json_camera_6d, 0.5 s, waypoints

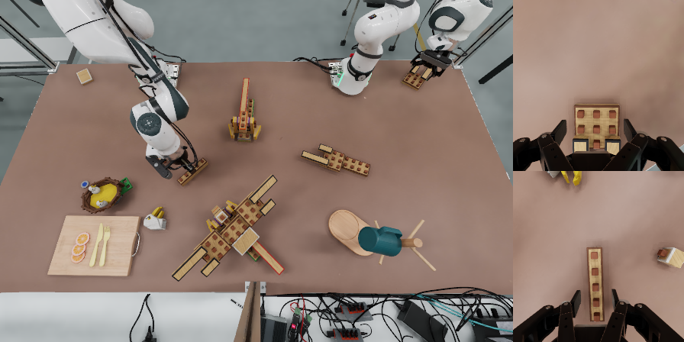R -304 -18 928, 1 34 94, -72 -65 25, 54. L 852 -499 1095, 1 37 93, -78 -58 24, 89. Camera 939, -2 -34 -94
{"right": {"position": [-0.304, -0.018, 0.928], "rotation": [-0.698, 0.677, -0.234, -0.716, -0.653, 0.247], "gripper": 0.054}, "left": {"position": [0.852, -0.499, 1.095], "rotation": [-0.630, 0.723, -0.285, -0.777, -0.583, 0.240], "gripper": 0.089}}

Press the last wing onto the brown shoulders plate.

{"right": {"position": [-0.303, -0.016, 0.927], "rotation": [-0.696, 0.677, -0.240, -0.718, -0.651, 0.249], "gripper": 0.054}, "left": {"position": [0.851, -0.490, 1.129], "rotation": [-0.633, 0.728, -0.264, -0.774, -0.589, 0.233], "gripper": 0.090}}
